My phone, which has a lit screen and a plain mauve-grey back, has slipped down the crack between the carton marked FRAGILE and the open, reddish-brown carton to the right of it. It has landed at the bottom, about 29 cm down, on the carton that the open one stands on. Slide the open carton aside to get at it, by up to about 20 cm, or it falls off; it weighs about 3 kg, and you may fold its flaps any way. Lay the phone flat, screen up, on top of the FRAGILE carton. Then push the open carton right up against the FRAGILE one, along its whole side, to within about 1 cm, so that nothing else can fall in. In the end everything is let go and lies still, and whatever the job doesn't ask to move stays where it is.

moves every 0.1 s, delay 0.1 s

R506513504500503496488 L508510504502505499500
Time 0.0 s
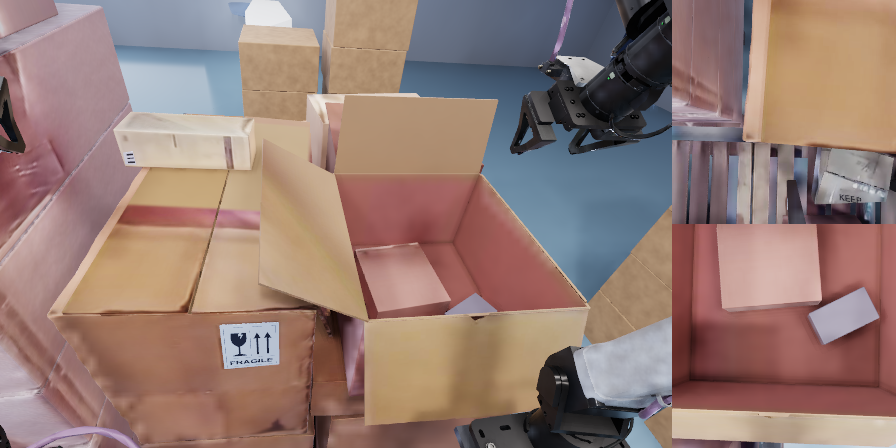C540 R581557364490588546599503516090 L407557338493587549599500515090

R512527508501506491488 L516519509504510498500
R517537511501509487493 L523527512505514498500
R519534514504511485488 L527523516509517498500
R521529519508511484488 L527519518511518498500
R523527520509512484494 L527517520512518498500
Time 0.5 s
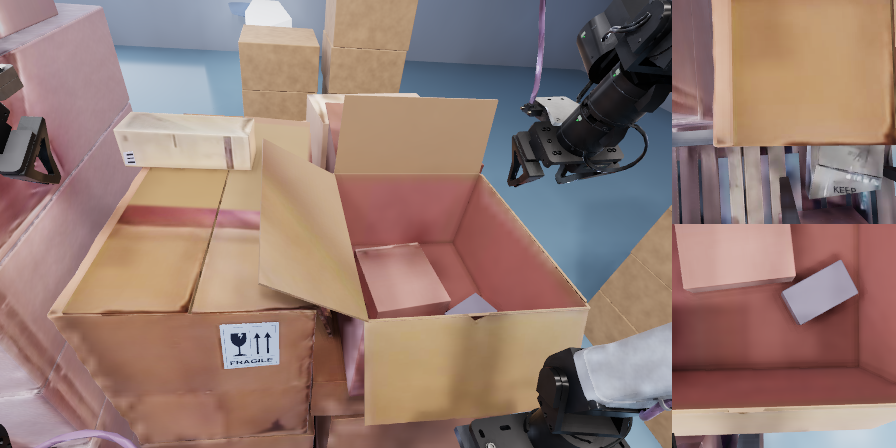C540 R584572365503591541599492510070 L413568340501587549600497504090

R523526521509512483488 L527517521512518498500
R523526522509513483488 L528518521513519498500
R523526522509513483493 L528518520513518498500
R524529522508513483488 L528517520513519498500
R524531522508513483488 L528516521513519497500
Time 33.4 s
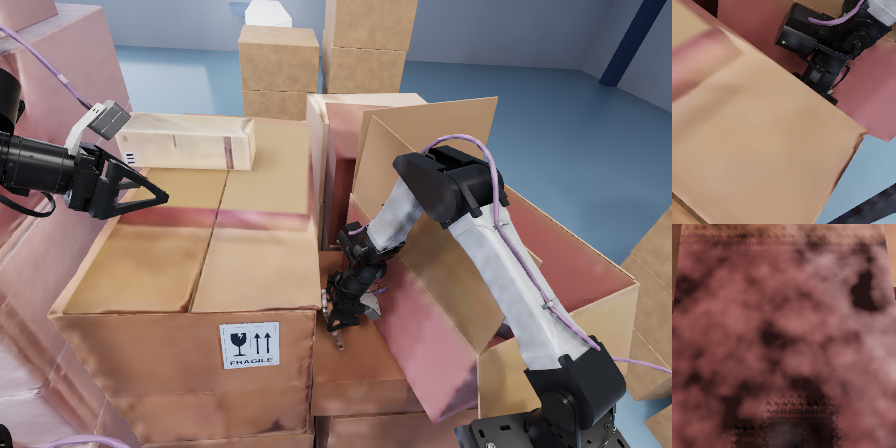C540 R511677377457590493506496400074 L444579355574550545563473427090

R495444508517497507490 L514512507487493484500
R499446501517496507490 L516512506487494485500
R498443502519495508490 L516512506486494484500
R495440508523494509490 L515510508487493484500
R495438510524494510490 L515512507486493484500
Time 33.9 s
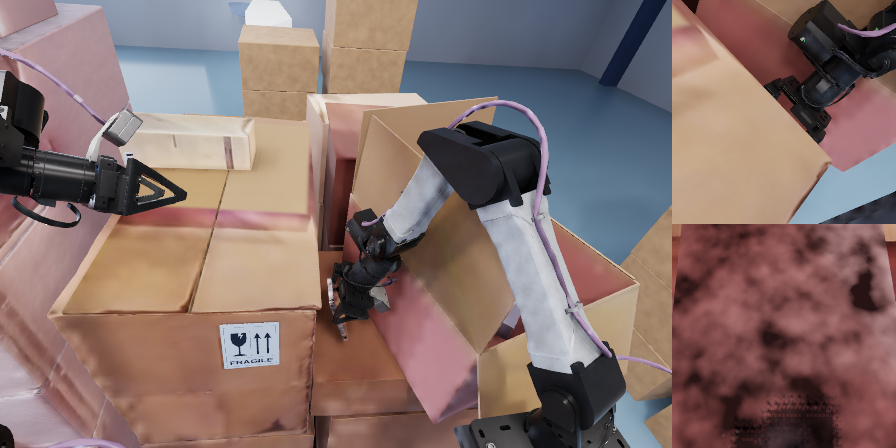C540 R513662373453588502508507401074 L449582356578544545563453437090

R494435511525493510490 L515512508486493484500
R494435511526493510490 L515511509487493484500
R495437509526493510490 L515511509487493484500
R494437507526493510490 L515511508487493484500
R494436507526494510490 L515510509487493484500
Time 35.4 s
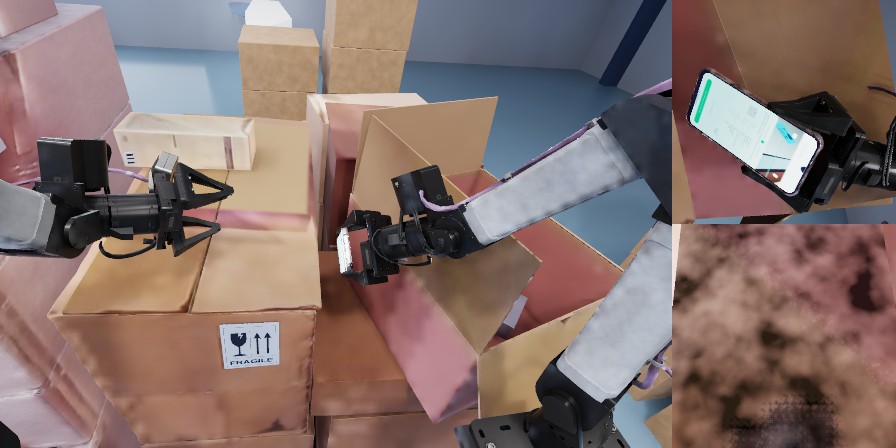C540 R512615366431561538517565426074 L466591362585523548534407484089

R468438505537493515490 L515512515484486480500
R463444506538494516490 L514508515485486480500
R464449507536495516490 L512505515487486481500
R470455510532497515490 L509501513491488484500
R475459511529498514490 L506500511493489487500
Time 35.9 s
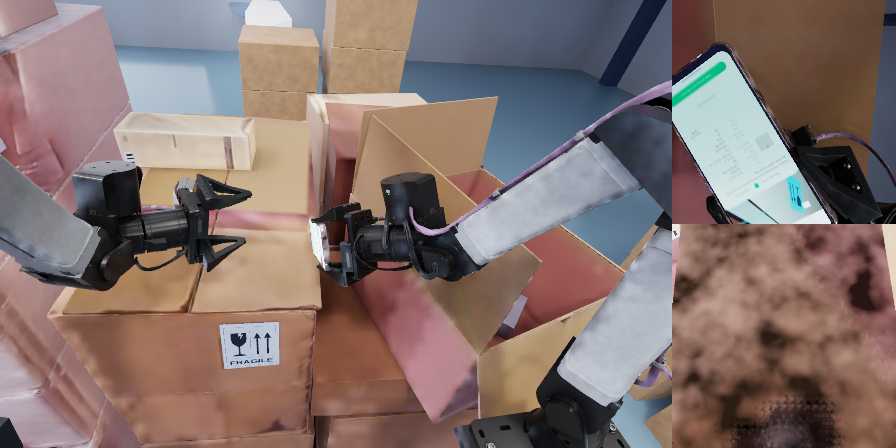C540 R500608363421544543518583447074 L473597365583516553514401508089

R479459511526500513490 L503501509494490490500
R481459509524500513490 L503502507495491491500
R483459508522500512490 L502505505495493493500
R485459509521500512490 L502507504495493494500
R486459510520500512490 L501506503496494495500
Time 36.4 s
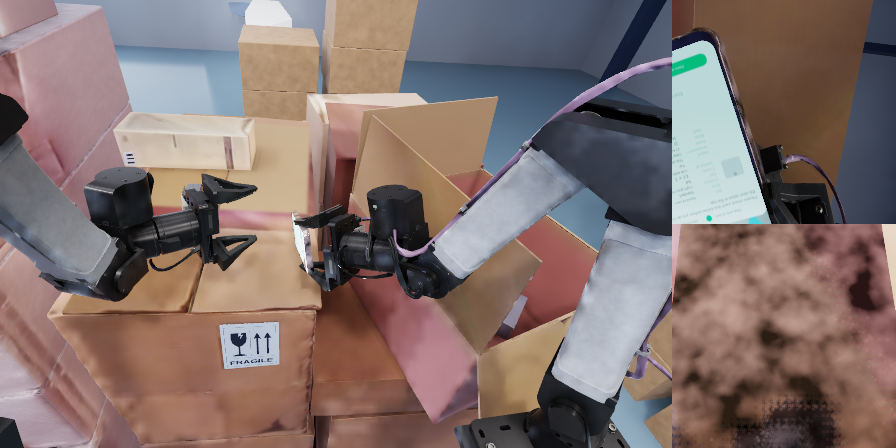C540 R493608363418535545516590459074 L476596368581511557503401516089

R486459510520500512490 L501506503496494495500
R486459509520500512490 L501507503496495496500
R486457509519501512490 L501508502496495496500
R488456510518501512490 L500507501497496497500
R491455511517501512490 L500506501498496498500
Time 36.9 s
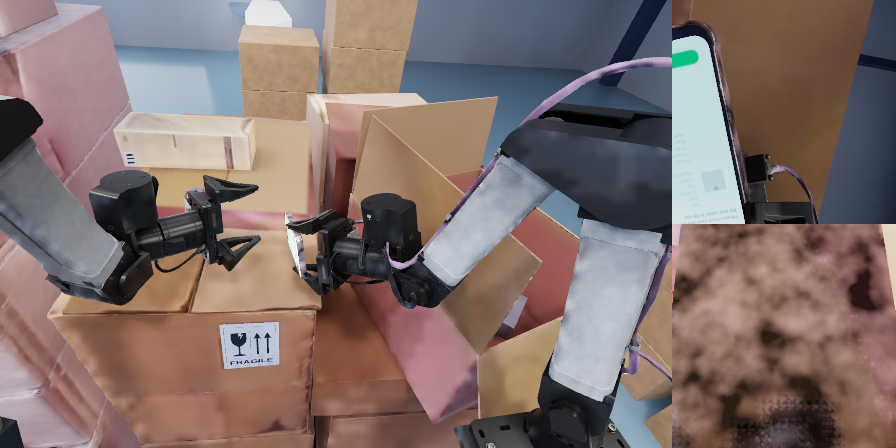C540 R491610362417531545515592465074 L477597369580510559498402520089

R493455512516502511490 L499506501499496499500
R493457512515502511490 L499506501499496499500
R494458511514502510490 L499507500499497499500
R493458511514501510490 L499507500499497500500
R494458510514501510490 L499508500499497500500
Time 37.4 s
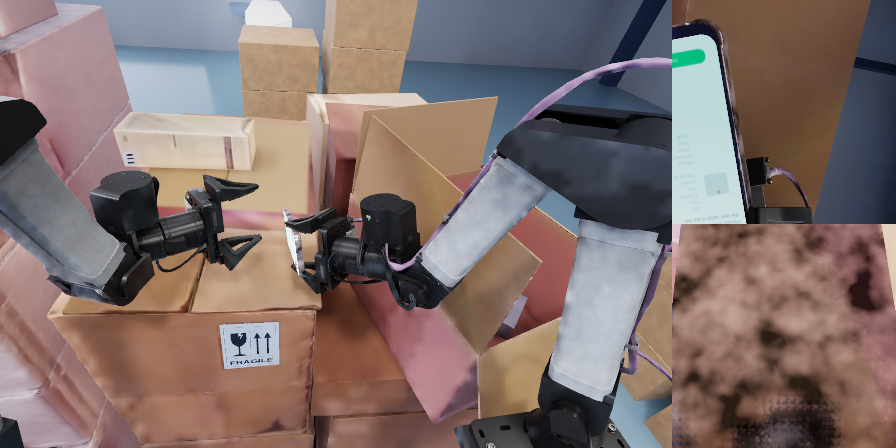C540 R490609362416530546514593466074 L477596369580509560496402520089

R494458510514501510490 L499507500499497500500
R494459510514501510490 L499507500499497500500
R494459510514501510490 L499507500499497500500
R494459510514501510490 L499507500499497500500
R494459510513501510490 L499507500499497500500
R494459510513501510490 L499507500
R495461509513501510490 L499504500
R496463508512501510490
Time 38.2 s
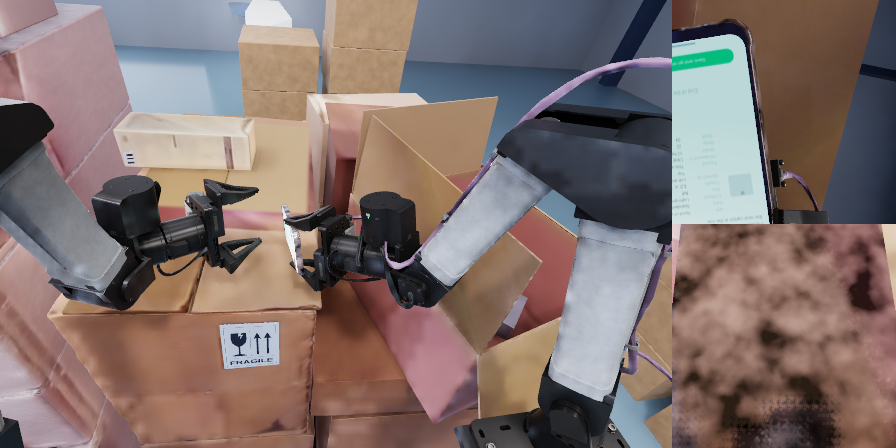C540 R490608363416528546514594468074 L477598369579510561496402521089

R496464508511501509490
R496465508511501509490
R497466508511501509490
R497466508511501509490
R497467507510501509490
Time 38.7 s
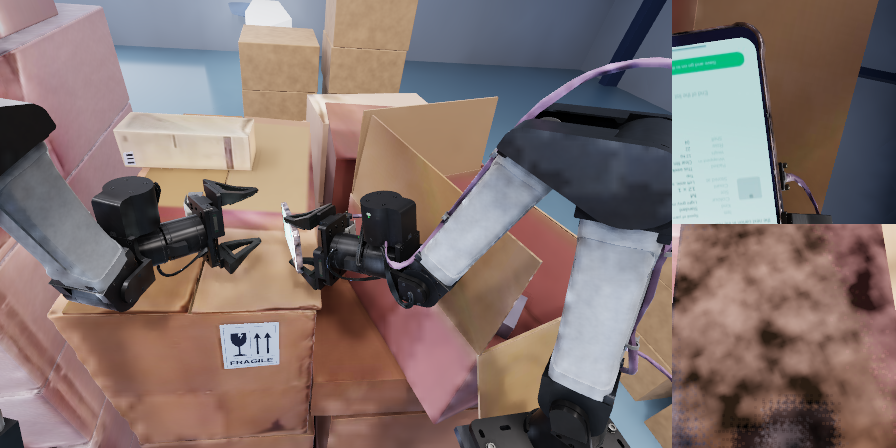C540 R489607363416527547513594469074 L476598369578510562496402520089

R497467507510501508490
R497468507510501508490
R497468507510501508490
R497468507510501508490
R497468507510501508490
R497467507510501508490
R497469507509501508490
R497471506508501507490
R498474505507501507490
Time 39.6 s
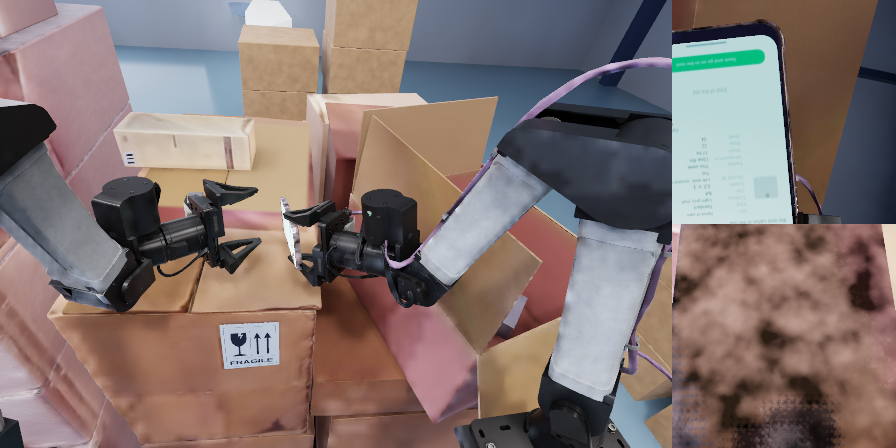C540 R489605364415524547511595472074 L476598369578510562496402520089

R499476505507501506490
R499476504506501506490
R499477504506501506490
R499478504506501506490
R499478504506501506490
R499478504506501506490
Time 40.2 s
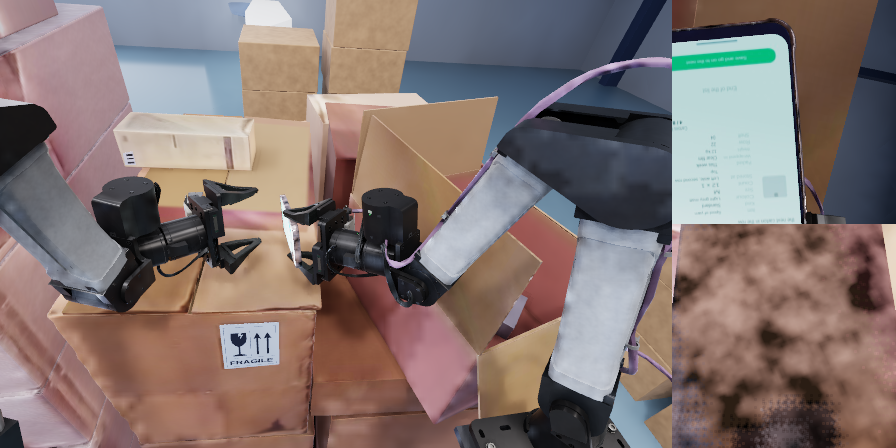C540 R489604364415523548511596473074 L476598369578510562496402520089

R499479504506501505490
R499479504505501505490
R499480503505501505490
R499480503505501505490
R499479503505501505490
R499480503505501505490
R499480503505500505490
R499480503505500505490
R499479503505500505490
R499480503505500505490
R499480503505500505490
R499480503505500505490
R499480503505500505490
R499484503504500504490 L507506504499500499500
R499489502503500503490 L512510507498500498500
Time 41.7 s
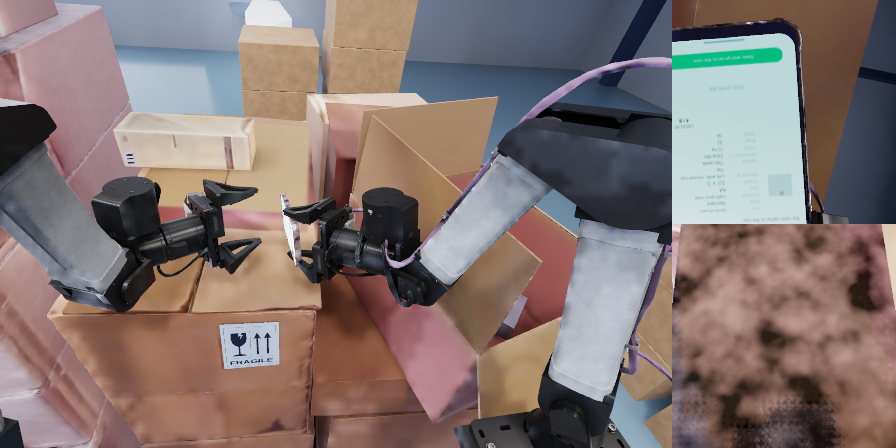C540 R489604364415522549510596474074 L477599369578510562496402521089

R499494501 L515511510498500497500
R500497500 L510501511500499497500
R500500501501500500490 L507495512503499497500
R501503500 L506494511503499497500
R501505500499500499490 L507497511502499497500
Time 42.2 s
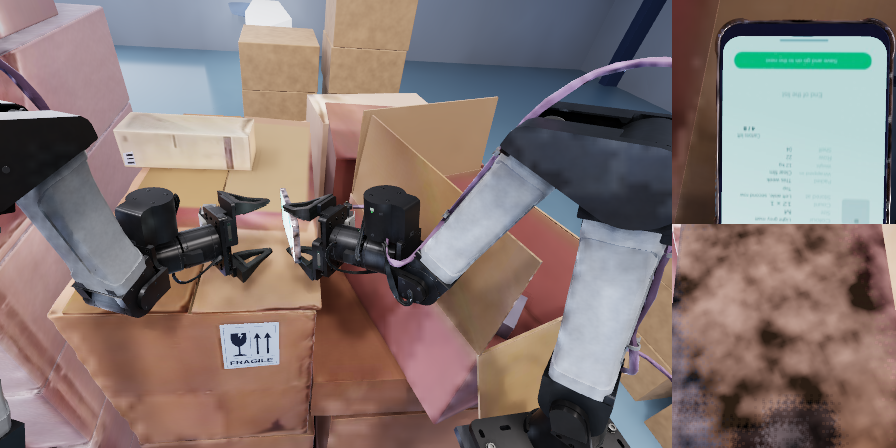C540 R488602365415520549509597476074 L481604370579512560495403526089

R501506500 L507498509501499497500
R501507500499501498490 L506497509502499497500
R501509500 L506496510502499498500
R501510500498501498490 L506497510502499498500
R502510501498501498490 L505495508502499498500
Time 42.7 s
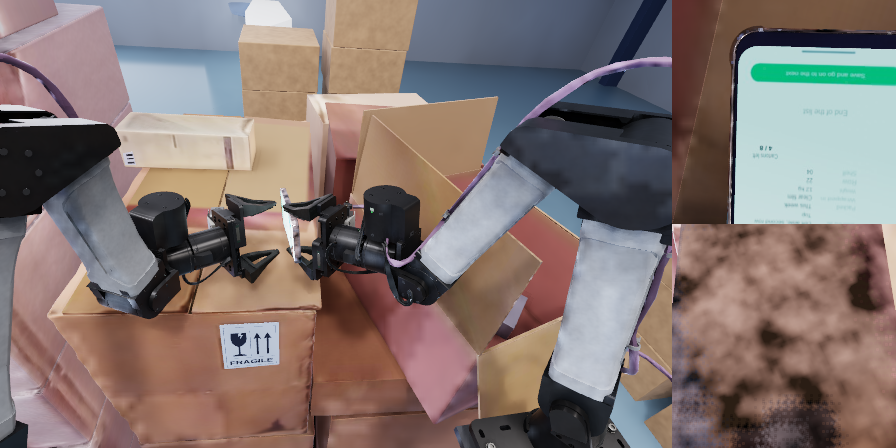C540 R488602365415520549509597476074 L484607372579511560493404527089

R502510501498501498490 L502495506
R502510501498501498490 L501494505
R502510500498501498490 L500493506
R502510500498501498490 L500494505
R502510500498501498490 L500494505
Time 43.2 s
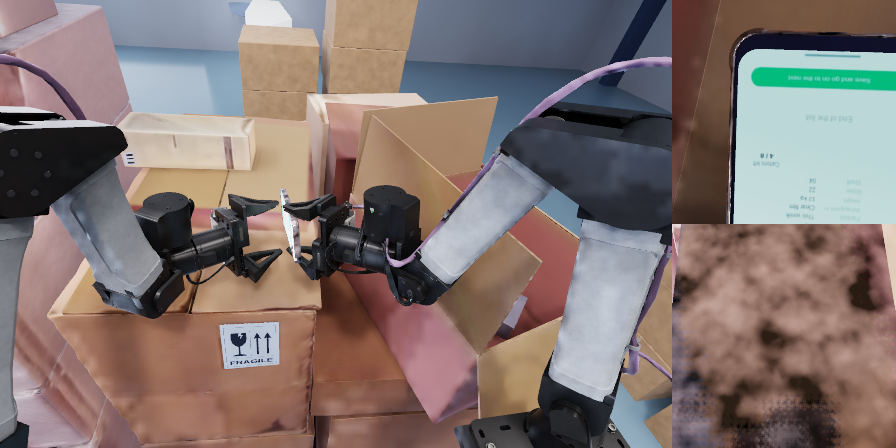C540 R489602365415520549509597476074 L485607372579510560492404527089

R502510500498501498490 L500494505
R502510500 L500494505
R501509500 L500494505
R501506500 L500495504
R501504500 L500497503
R501502499 L500499502
R501502499
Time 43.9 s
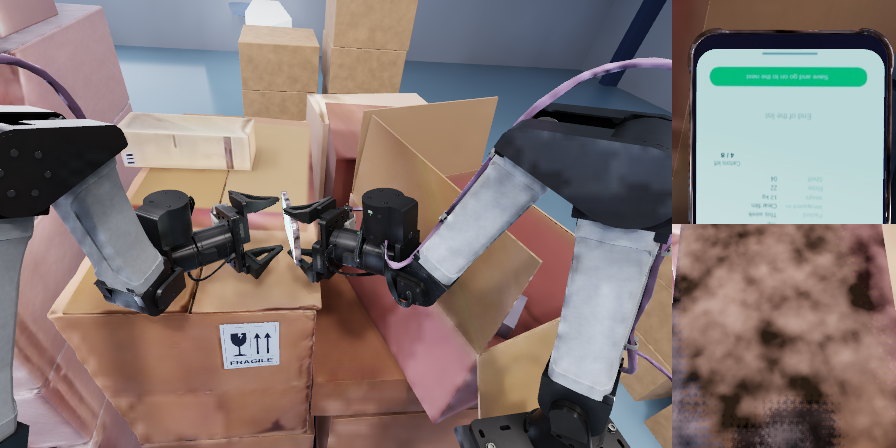C540 R489604365416521550510596475074 L485606373579509561491404525089

R501502499
R501502499
R501502499
R501502499
R501502499
R501502499
R501502499
R501502499
R501502499
R501502499
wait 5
L503500503
L507500506
L510501508501501500500
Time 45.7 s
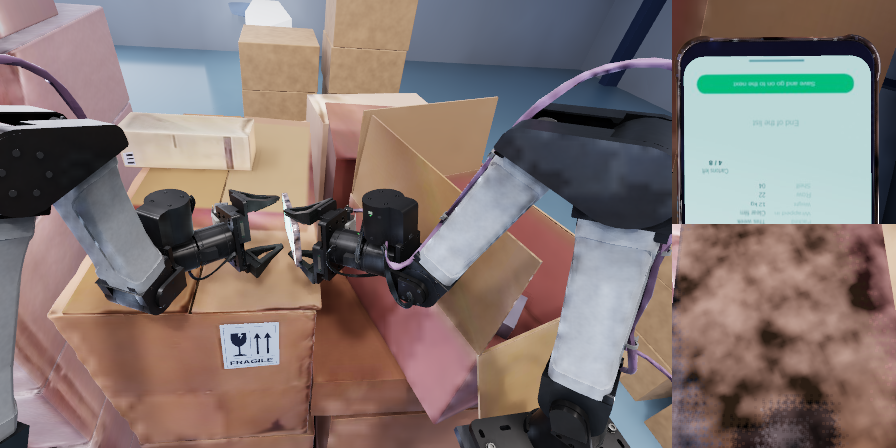C540 R489604365416522550510596474074 L485605374579508561491403524089

L512503508
L512505507
L511505507
R497498498 L509504505499501501472
R496497496500496501490 L506503503499501501472
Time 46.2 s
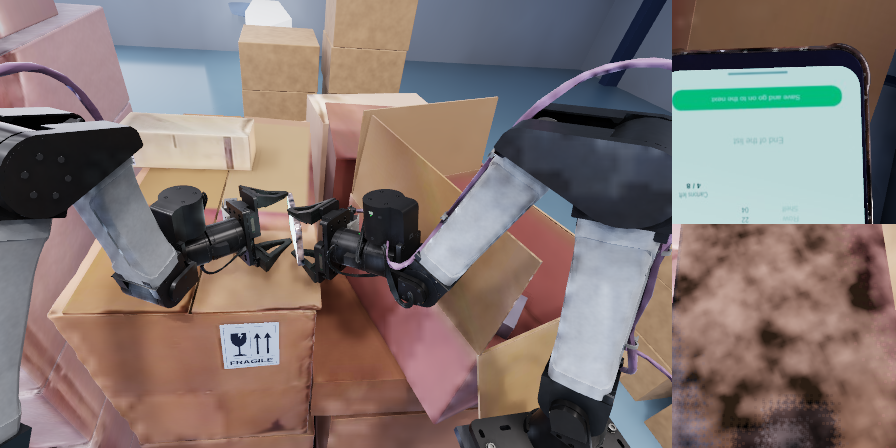C540 R490605366418523553510596474074 L489606378579507561491403523083

R495498494500496501490 L505498501500501500485
R494498494500496501490 L504496501501500500489
R494495495501496502490 L504498499
R494494495501496502490 L504498499
R494494495501496502490 L504498499
R494494494501496502516 L504498499
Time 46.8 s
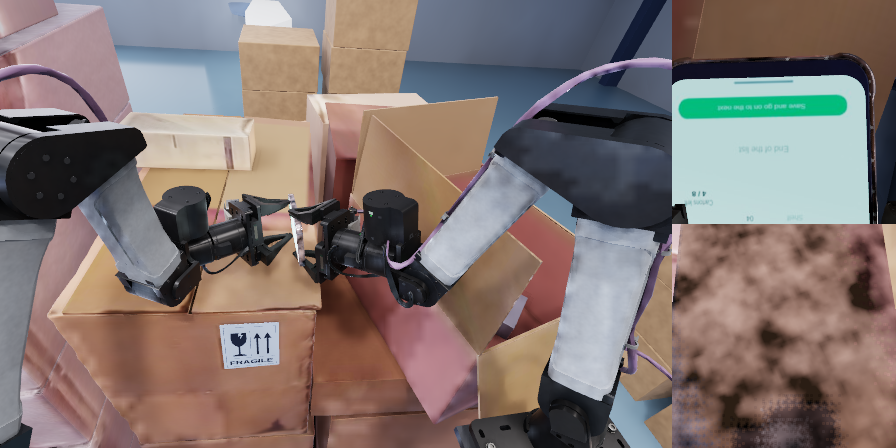C540 R491606366419524553511596473074 L489607378579508561491403524062

R494494494501496502516 L504498499
R494495495501496502512 L504498499
R495495497501497502500 L502498499
R495494497502497502500
R495494497502498502500
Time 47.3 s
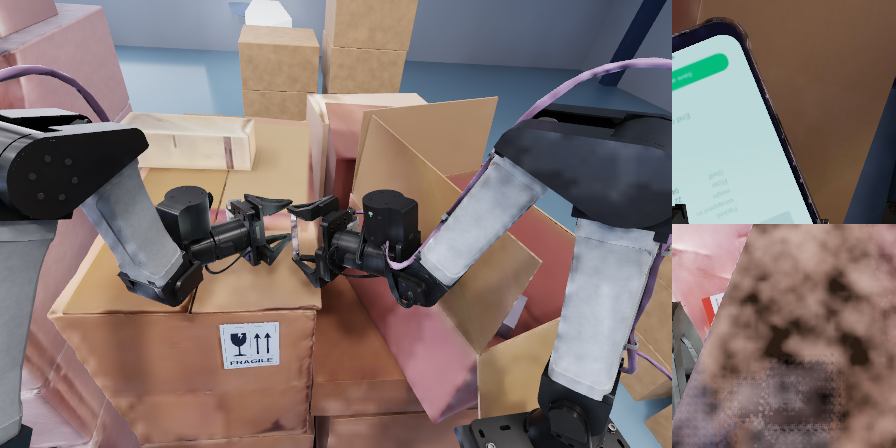C540 R490606366418524551511596473089 L490606378579508561491403524062

R510490496502498502500 L490497499499501502500
R524486495502498502500 L479496498499501504500
R537482494502498502500 L471494497499501506500
R528477500504499503500 L474492496500501505500
R519477502508496497493 L482495495499502511500
R511484500511492489493 L487502494496503518500
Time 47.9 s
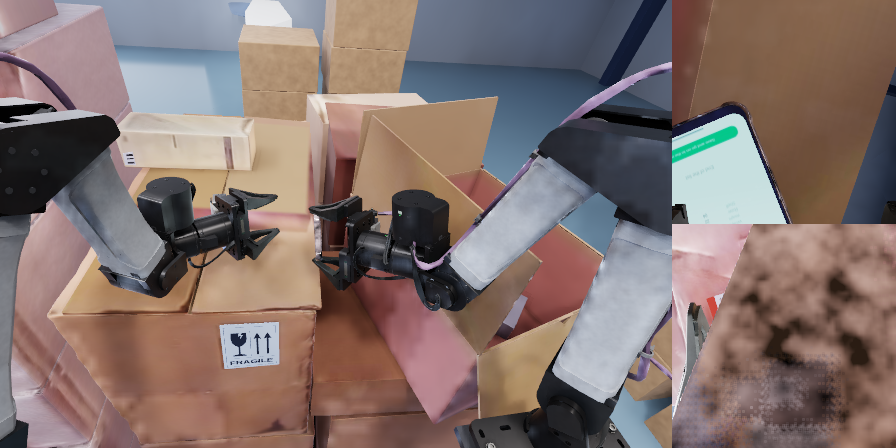C540 R500603364417524551510595472089 L482605380577511562494403525062

R512488498513490482486 L486506496494502524500
R514489500515490479486 L483508499494502527500
R513489502516490477479 L480513503493501528500
R512489503516489477479 L477521502491500529500
R512489503516489476471 L476523500489499530500
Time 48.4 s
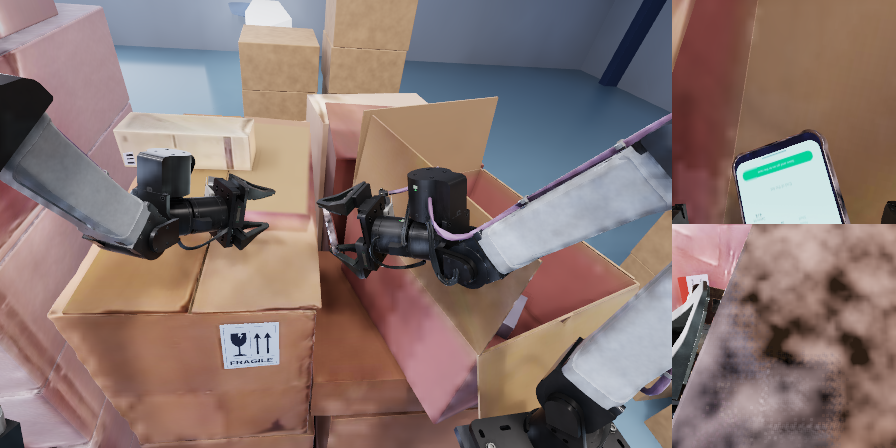C540 R505598363418533547530594487089 L479604381573533560519406528062

R512489503516489476471 L475521499490499530500
R513488503515489476464 L475517499491499530500
R514487503515489476464 L475515499491500530500
R515485504516489476460 L475514498491500530500
R515485504516489476460 L474514497491500530500
